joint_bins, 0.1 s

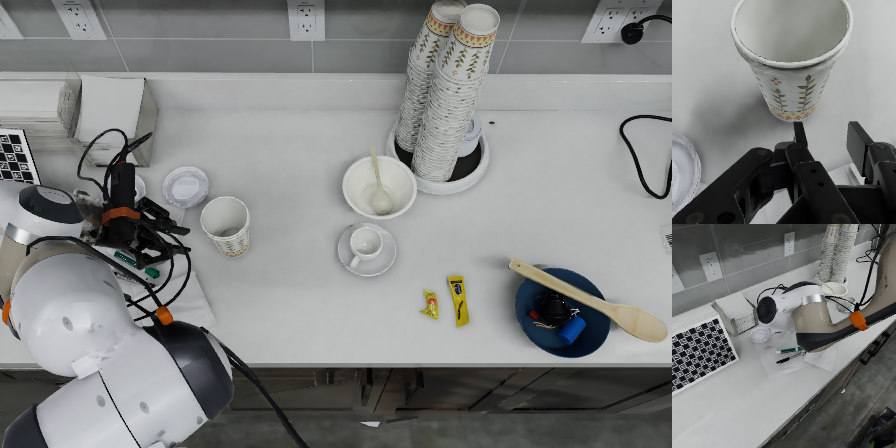R joints 30 35 7 -92 -46 97 -41, 589 210 90, 15 -72 -68, -99 -15 -6, 34. Camera 122 -73 1075, 46 -1 -89, 0 -100 1

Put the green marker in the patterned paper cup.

124 124 130 125 136 135 131 78
